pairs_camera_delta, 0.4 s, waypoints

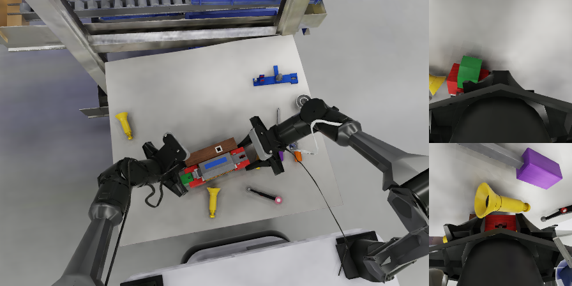R 86 36 747, -66 45 60, 37 89 -26, 50. L -93 61 736, 41 -3 91, -62 -74 25, 0. Camera 750, 1 -27 -96

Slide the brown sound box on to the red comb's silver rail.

R: position x=-1 y=+1 z=+0 rotation rx=+0.1 ry=-0.4 rz=-0.6 grip=-42 | L: position x=+4 y=-5 z=+2 rotation rx=+1.9 ry=-1.9 rz=-1.2
